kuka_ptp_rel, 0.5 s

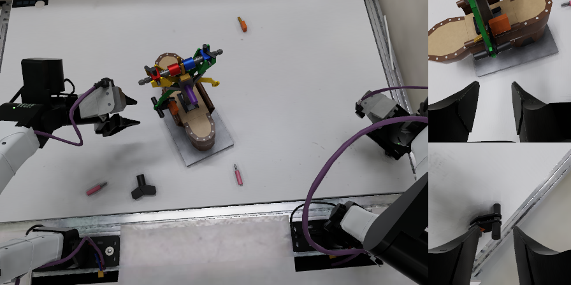R joints -39 74 39 -30 -10 -82, 214 -486 49, 42 -13 -90, 62 -69 39, 44. L joints -8 78 50 -26 56 62, 291 139 147, 21 -87 -45, -97 -13 -21, 44. Camera -30 -28 804, 33 -1 -94, -7 -100 -1

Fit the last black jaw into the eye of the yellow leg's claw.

R: PTP_REL {A1 0.18, A2 -0.23, A3 -0.05, A4 0.03, A5 0.35, A6 0.59}
R: GRIP(0.0)
L: GRIP(43.6)
